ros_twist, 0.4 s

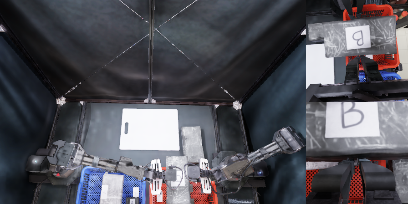R -70 -214 177, -2 49 -87, 100 -1 -3, 0. L -78 -81 173, -1 -53 -85, -100 -1 2, 0. Camera -211 -1 1255, 46 -2 -89, 1 -100 3

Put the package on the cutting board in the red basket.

right_twist: {linear: {x: -0.082, y: -0.043, z: -0.014}, angular: {x: -0.02, y: 0.00, z: 0.03}}
right_gripper: {position: 0.000}
left_twist: {linear: {x: -0.076, y: -0.039, z: -0.015}, angular: {x: -0.07, y: -0.01, z: 0.01}}
left_gripper: {position: 0.001}
